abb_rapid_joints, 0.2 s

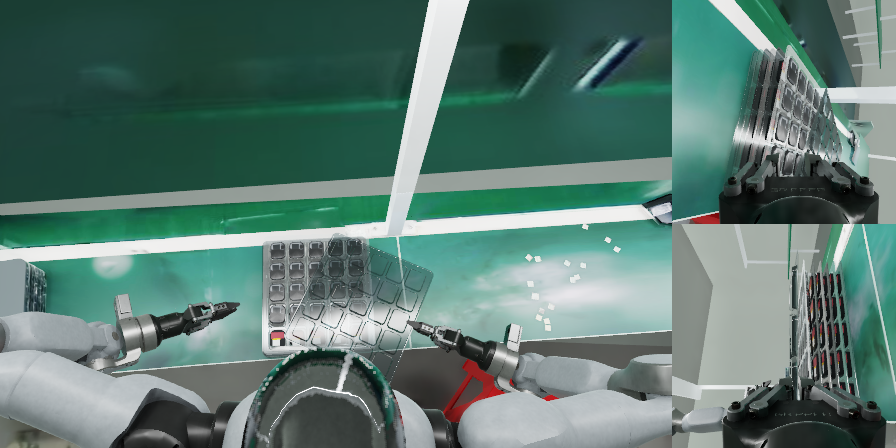R joints -23 23 -91 86 124 -4 -70, 263 -168 104, 37 93 -1, 0 -1 -100, 7. L joints 117 21 -2 -110 -139 2 51, 275 238 143, 41 -79 -46, 21 -41 89, 28. Camera 10 -12 1287, 39 2 -92, 4 -100 -1
T_ROB_R: MoveAbsJ [-23.4,23.5,-90.7,86.3,123.7,-3.6,-69.8], vmax, fine, tool0;
T_ROB_R: g_MoveTo 7.5;
T_ROB_L: MoveAbsJ [117.1,21.2,-1.6,-110.4,-139.3,1.9,50.7], vmax, fine, tool0;
T_ROB_L: g_MoveTo 28.2;

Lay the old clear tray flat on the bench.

T_ROB_R: MoveAbsJ [-28.0,20.8,-91.3,88.4,127.0,2.2,-72.0], vmax, fine, tool0;
T_ROB_R: g_MoveTo 0.0;
T_ROB_L: g_MoveTo 27.8;
